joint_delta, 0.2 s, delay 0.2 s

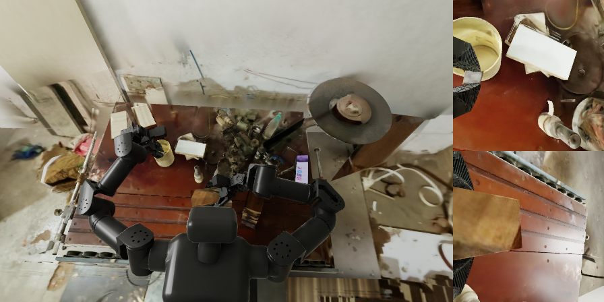R joints -73 -50 70 -136 -64 51 26, 283 58 179, -11 72 -68, 99 16 1, 79. L joints -58 57 -42 -104 -12 52 -94, 512 307 181, 16 -27 -95, -96 -26 -9, 17. Camera -81 -49 1307, 49 2 -87, 5 -100 1

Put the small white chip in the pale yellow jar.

R500500500500500500500459 L417476422589472457483483
